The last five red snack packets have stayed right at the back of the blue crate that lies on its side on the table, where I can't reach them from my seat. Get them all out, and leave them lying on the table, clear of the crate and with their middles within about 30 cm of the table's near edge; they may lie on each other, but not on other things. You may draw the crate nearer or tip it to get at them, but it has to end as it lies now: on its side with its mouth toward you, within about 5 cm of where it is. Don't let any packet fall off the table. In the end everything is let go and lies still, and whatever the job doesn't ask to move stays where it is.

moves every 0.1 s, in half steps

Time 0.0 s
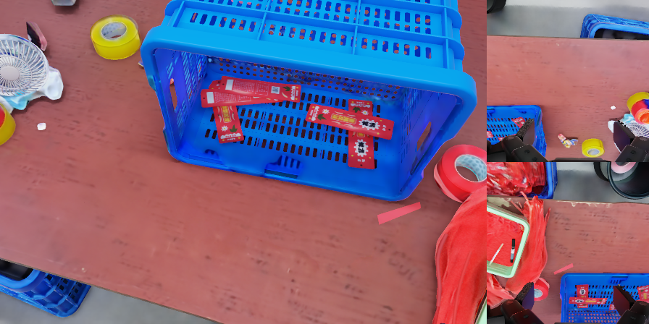C558 R569635274511587548403500523088 L395633321512587549403499525088

R500506508 L505506505
R498514517 L513512509
R498532540 L531532525500496500500
R496546557 L544546534500494500500
R497568583498498500500 L565566551500490500500
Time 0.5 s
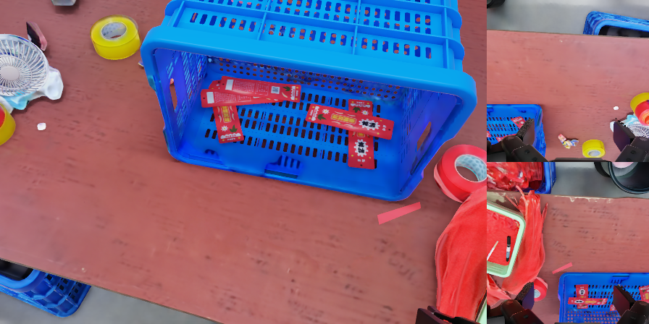C558 R569641282511587548403500523088 L401639325511586549403499522088

R494580597 L575578559500490500500
R494592611496496501500 L588590568500488500500
R492592614 L588592568500488500500
R493596617496496501500 L591592572500488500500
R493596616 L591592572500490500500
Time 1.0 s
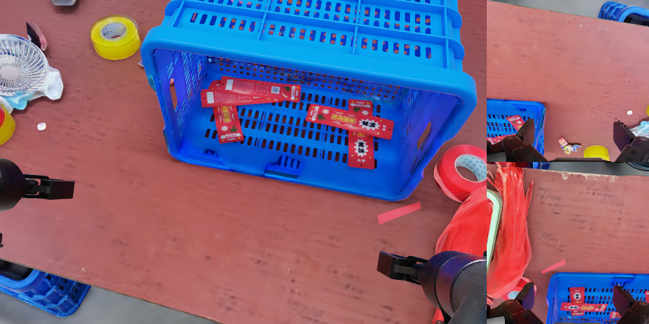C558 R568662307509588546402500520088 L421659341506586550401500513088

R493596616498496500500 L590592576498490500500
R495592617 L590590576498490500500
R495592617498498500500 L589586580500488500500
R495592617496498501500 L589584580502488500500
R493594617 L588584585500488500500
